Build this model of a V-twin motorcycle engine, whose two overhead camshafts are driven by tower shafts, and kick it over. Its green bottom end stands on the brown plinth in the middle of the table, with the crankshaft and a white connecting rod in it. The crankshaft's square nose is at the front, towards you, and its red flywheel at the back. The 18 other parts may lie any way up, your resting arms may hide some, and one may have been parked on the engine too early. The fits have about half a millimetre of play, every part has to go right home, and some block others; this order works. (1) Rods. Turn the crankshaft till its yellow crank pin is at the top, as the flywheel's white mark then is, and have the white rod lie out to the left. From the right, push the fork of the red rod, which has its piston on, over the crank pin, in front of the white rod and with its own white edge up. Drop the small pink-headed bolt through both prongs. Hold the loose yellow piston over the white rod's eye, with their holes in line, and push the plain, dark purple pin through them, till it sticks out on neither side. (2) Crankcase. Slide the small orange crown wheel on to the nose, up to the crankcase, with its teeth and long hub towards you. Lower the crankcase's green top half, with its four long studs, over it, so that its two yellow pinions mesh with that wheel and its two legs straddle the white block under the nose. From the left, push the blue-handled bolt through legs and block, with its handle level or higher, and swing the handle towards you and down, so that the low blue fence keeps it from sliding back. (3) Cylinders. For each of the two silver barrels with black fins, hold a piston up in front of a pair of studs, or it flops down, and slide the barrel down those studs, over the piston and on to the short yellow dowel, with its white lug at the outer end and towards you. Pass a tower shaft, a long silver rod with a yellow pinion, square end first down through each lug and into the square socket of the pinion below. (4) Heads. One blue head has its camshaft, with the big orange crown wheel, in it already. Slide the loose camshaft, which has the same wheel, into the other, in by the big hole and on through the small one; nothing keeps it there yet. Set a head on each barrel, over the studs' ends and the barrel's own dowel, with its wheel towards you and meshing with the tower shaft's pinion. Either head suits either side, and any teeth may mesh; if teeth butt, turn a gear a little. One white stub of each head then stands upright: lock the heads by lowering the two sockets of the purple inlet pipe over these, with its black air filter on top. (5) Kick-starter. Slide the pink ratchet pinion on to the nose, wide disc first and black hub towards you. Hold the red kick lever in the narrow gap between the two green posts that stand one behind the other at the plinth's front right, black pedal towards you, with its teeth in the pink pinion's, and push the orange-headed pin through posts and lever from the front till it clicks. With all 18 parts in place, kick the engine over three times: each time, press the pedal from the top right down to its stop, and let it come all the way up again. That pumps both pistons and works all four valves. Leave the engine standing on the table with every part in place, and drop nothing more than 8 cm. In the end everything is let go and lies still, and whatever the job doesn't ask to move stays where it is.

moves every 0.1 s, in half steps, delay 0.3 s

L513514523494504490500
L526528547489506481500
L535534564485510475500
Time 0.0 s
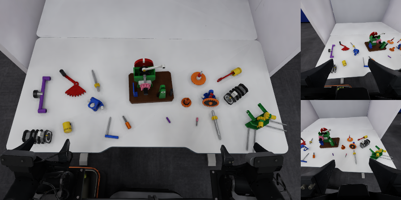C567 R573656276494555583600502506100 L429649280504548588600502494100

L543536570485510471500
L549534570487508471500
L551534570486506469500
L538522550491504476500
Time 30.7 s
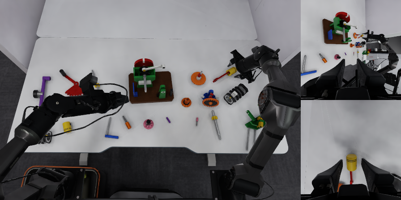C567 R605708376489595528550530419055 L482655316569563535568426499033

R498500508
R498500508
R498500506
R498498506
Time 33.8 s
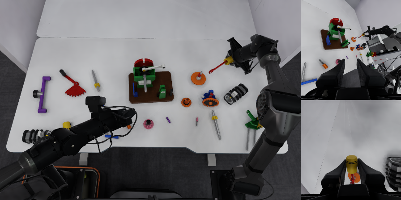C567 R593687380492592539548538421031 L488657306564552556573437474033

R447452491518500499490 L527510489522510495500
R445460485520496501490 L525504489520512495500
R439466477522494501490 L525502489520514493500
R429466471526492501490 L527506487522518493500
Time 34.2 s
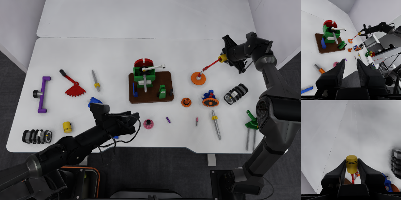C567 R583680378492588547548545425031 L492660304568543559570440462033

R439468481522494501490 L523504489516516495500
R437472479522494503490 L518500491510510496500
R435478471524492503490 L510498496504504498500
R426482464526490503490 L504500500
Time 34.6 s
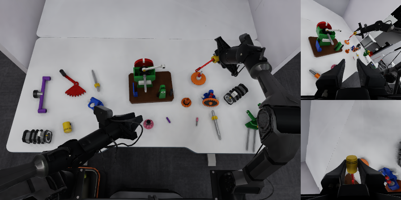C567 R573677374490582556552552432031 L495660302574535558565442451033

R443484473520492501490 L504502500
R443484473520494503490 L504502498
R438484465522492505490 L504500498
R430486457526490505490 L504500498
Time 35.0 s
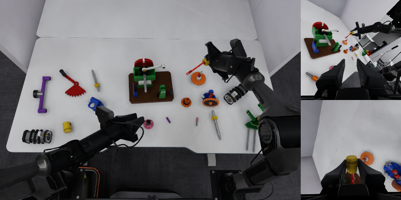C567 R563675369486576564554559441031 L495660302575534557564442450033

R444486467522492503490
R444484465520490505490
R442484459522488507490
R433484449524486507490
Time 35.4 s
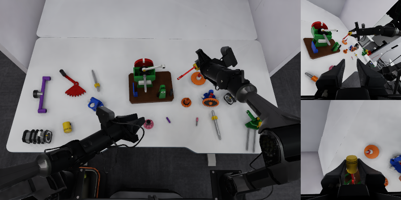C567 R553675363482569570556566450031 L496660302575533557564442449033

R448484462518490505490
R452482460518490507490
R450478452518488507490
R441476443520484509490
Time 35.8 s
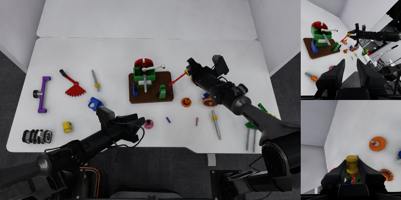C567 R543675356474561575557572461031 L496660302575533557564442449033

R454480456516486505490
R456478454514482505490
R451476448514478507490
R443474439514474507490
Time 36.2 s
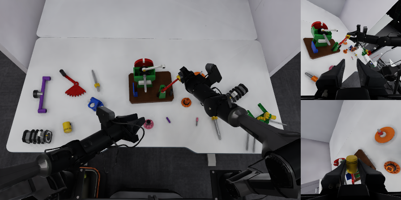C567 R534673348467554577556577471031 L496660302575533557564442449033

R456478452512478505490
R456476450512478505490
R451474444512476505490
R443472433512472505490
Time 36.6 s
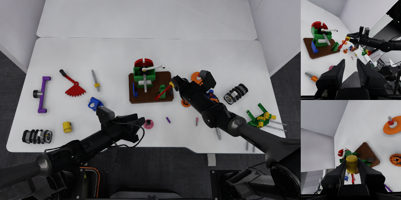C567 R527670340456548576557580482031 L496660302575533557564442449033

R458478450510478506490
R458478452510478506490
R453476448510476506490
R449474444510476508490
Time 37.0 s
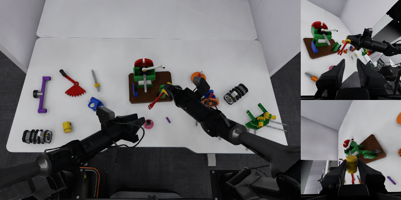C567 R519668331445544571557582494031 L496660302575533557564442449033

R453476448508478506490
R472482467506486506490
R479484473506488506490
R481486475506488506490
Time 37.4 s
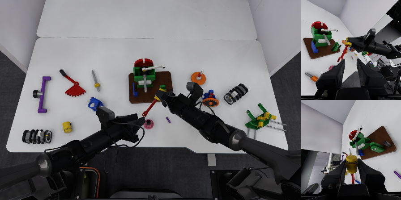C567 R511665324435540565555584504031 L496660302575533557564442449033

R479484473506488506490
R481484475504490504490
R483486479504492504490
R487488481504492504490
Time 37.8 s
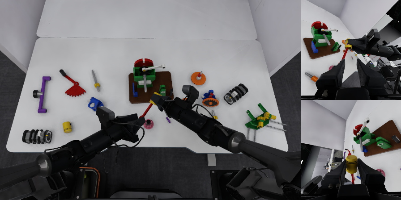C567 R508664320431537562553584508031 L496660302575533557564442449033

R487488483504492504490
R487488483504492504490
R489488483504492504490
R493488488504494504490
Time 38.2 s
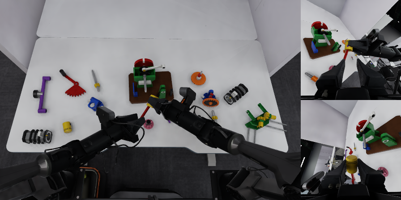C567 R505663318428536559552585511031 L496660302575533557564442449033

R498490492
R500492494
R502492494
R502492496
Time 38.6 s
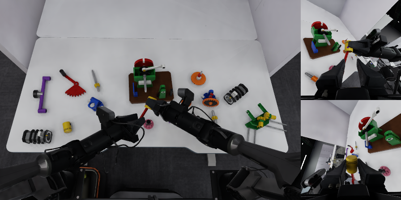C567 R504662316426535557551585514031 L496660302575533557564442449033

R502492496
R500494496
R500496498
hold
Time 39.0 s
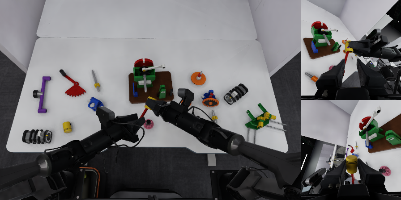C567 R504662316425534557550585514031 L496660302575533557564442449033

hold
hold
L502508510510512496500
L507514518518522493500
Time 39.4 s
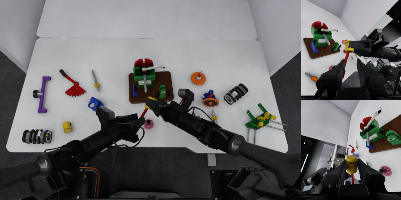C567 R504662316425534557550586515031 L496660302575533557564442449033

L511518515519530489500
L512516507517530489500
L508510502512522491500
L506506504512518493500
L502508506510516494500
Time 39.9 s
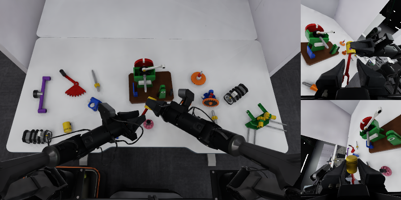C567 R504662316425534557550586515031 L497663305583525550555446436033

L500508506508512496500
L504504504508508496500
L508500506506506498500
L510498508504504498500
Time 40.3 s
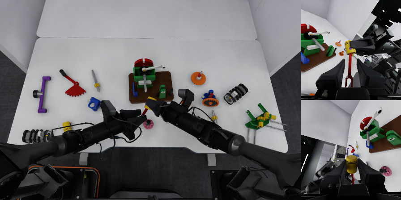C567 R504662316425534557550585515031 L498665306588520543547447429033

L510496510
L508496508
L504496506
L502494506
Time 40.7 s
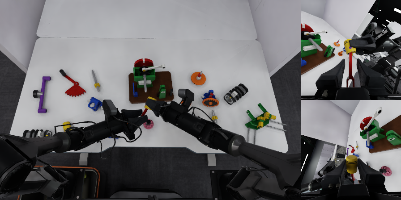C567 R504662316425534557550585515031 L499666306589518541545448427033

L502494506
L500494506
L500494504
L500496502
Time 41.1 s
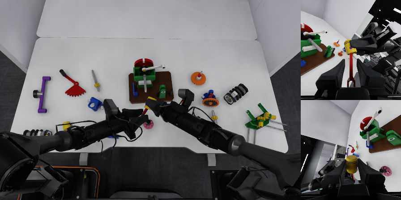C567 R504662316425534557550585515031 L500666307589518541544448427033

hold
hold
L500498500502500500467
L500498500502500500467
L500500500500500500482
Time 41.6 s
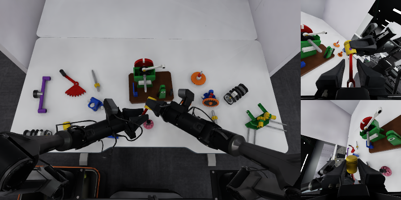C567 R504662316425534557550585515031 L500665307589518541544448427033

L500500500500500500492
L500500500500500500492
L500500500500500500492
hold
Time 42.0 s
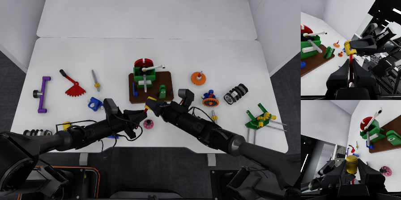C567 R504661316425533557550585515031 L500665307589517542544448427008

hold
hold
hold
R500500500500500500514
R500500500500500500514
R500500500500500500511
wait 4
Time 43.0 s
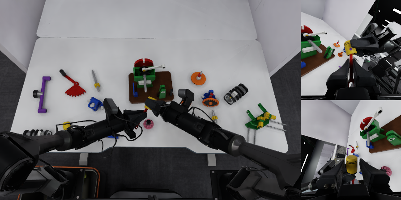C567 R504661316425533557550585515043 L500665307589517542544448427008

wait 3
R515496489
R531490478
R535490474504498492500 L498506496512504509492
R533496478507498482500 L494510492525508519493
R521504489515496469500 L492514492535512526493
R512510495518494461500 L490516494539512530493
R502512496522490457500 L490512496539512528493
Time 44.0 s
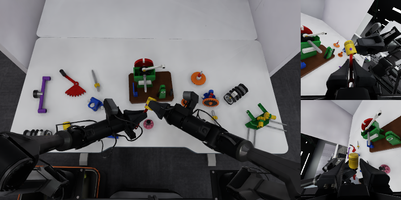C567 R507658312425532557550585518043 L500666306590518540544454423008

R498504498522488457500 L492508500537510526493
R498502498522486457500 L494504502537510524493
R498502498520484457500 L498500504539512524493
R498502496518482457512 L498498504541512522493
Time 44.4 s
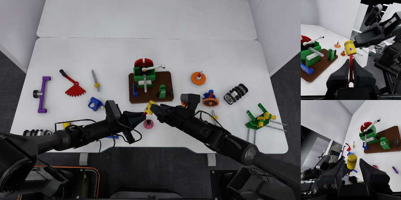C567 R509660311430542557566569531043 L499668305590523538543478412008

R498502496518482457512 L500498504541514522492
R500502496518482455506 L498498504541514522492
R502502496520480455500 L498496504541514522492
R504502496518478455500 L500496504543514522492
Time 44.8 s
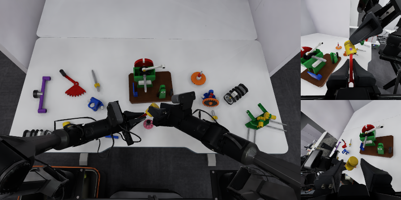C567 R508660310434551555575549544054 L499668305590525536536503407008

R506504496516478455500 L500496504543514524492
R504506492512474455500 L498496506543514524492
R503510488508472458500 L498496506543514522492
R503512488506470458500 L496496508541514522492
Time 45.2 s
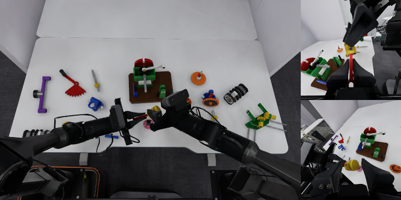C567 R508659309440560553577525559055 L500668305590527533525529408008

R505510488506470460500 L496494510543512522492
R508508490506468460500 L497492514543512520492
R510506490504468462500 L497490514543512520492
R512506489502466462500 L497488516543510520492
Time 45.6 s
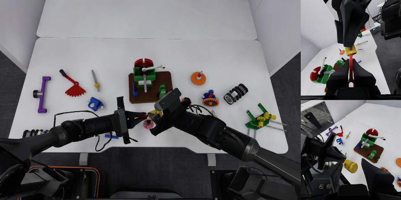C567 R509658307445569548569505572055 L500668305590530531512553416008

R512506489500466462500 L495486518543510520492
R512506493501474470500 L495484518543510518492
R510508496499484478500 L495482518543510518492
R508508500497494488500 L495486514531506513492
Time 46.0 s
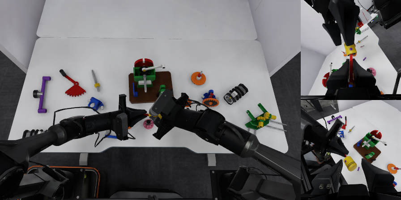C567 R510658305451577540553489584055 L500667307590531531499572431008

R504508502496498494500 L495486514527504513492
R502508502 L495486514529504513492
R502506502 L495486514527504511492
R502506502 L493486514531506513492
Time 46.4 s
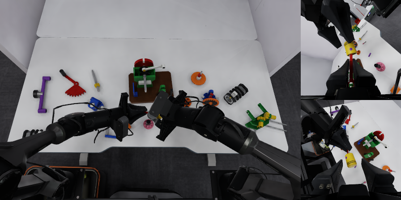C567 R511658305454580538545485588055 L500665308589532532489584447008

R502506502 L491484516535506516492
L493488514529504513492
L492492510516500509492
L494496508506496504492
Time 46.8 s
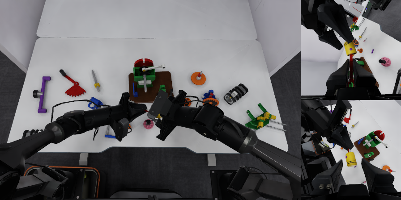C567 R511658305455581537545485588055 L500663310589532532481591463009

L494496508
L494496508
L494496508
L496496506
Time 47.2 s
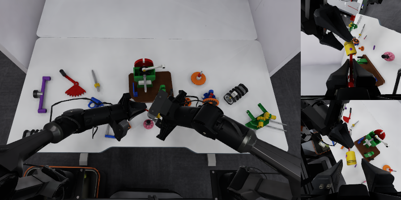C567 R511659305455582536545486588055 L500662310589533533477593471009

L498496504
L498498504
hold
hold
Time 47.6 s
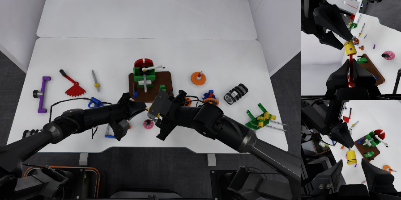C567 R511659305455582536545486588055 L499662311588533534477593471009

hold
R498506502495496488500
R494510506491492476500
R494514506486488469500
R494516504486488469500
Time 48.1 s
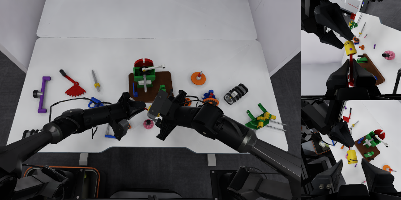C567 R511659305456582536545486588055 L499662311588533535477593470009

R498512500491490478500
R500510500493492482500
R500508500495494486500
R498510500496496490500
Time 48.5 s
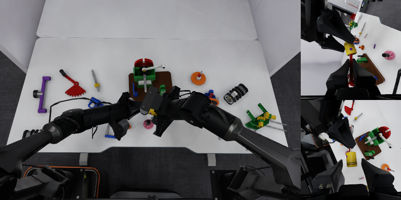C567 R509661307467591527538486592055 L499662311588533535477593470009

R496514500498496494500
R496514500
R498508500
R498504500
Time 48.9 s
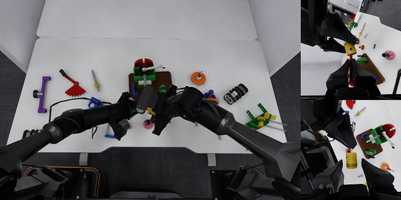C567 R509662307472593524535487593055 L499662311588533535477593470009

hold
hold
R498502500502500500460
R498502500502500500460
R498502500502500500460
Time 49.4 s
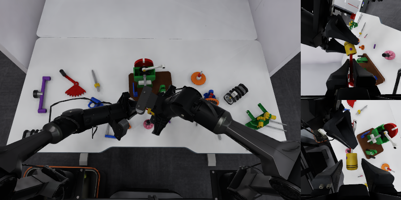C567 R509663307473593523534487593055 L499662311588533535477593470009

R498502500502498500469
R498502500502498500469
R500502498502498500469
hold
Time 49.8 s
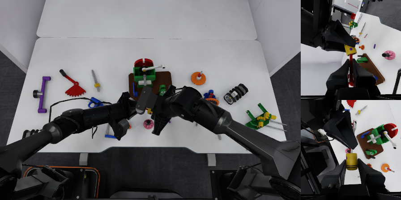C567 R509663307472593523534487593032 L499662311588533535477593470009

hold
hold
hold
L502498498498500498514
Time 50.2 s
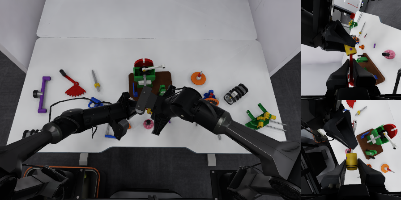C567 R509664308472593524534486593032 L499662312588533535477593471009

L502498498498500498514
L500498500500500498511
R500496504 L500502500
R500496506
R500496504
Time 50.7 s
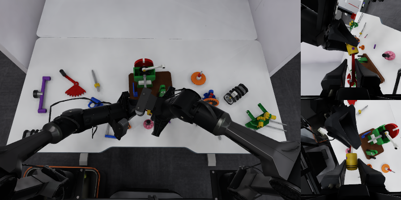C567 R509664307472593523534486593032 L499662311588532535478592469021

R500496504
R500496502
R500496502
hold
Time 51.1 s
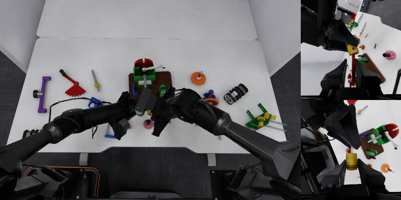C567 R509664307472593524534486593032 L499662312588532535478593471022

hold
L498504498
L498504498
L498504498
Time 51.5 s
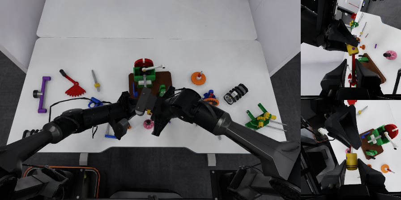C567 R508664307472593524533486593032 L499661312588531535478593471022

L500504498
L500504498
L498504498
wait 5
R515496525502496498490
R531492553506490498490
R541490570510482496490
